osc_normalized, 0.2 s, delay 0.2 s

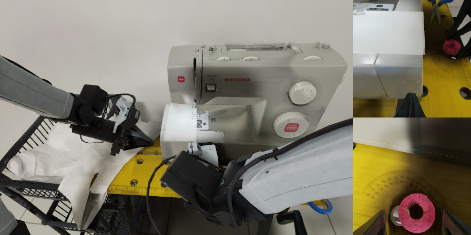R 222 -22 22, 65 13 -75, 21 -98 1, 53. L 309 122 69, 6 -91 -41, -100 -7 1, 0. Camera -63 -16 498, 74 11 -67, 10 -99 -6

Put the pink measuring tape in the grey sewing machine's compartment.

[0.000, 0.000, 0.000, 0.000, 0.000, 0.000, -0.07, 0.000, 0.000, 0.000, 0.000, 0.000, 0.000, 1.00]
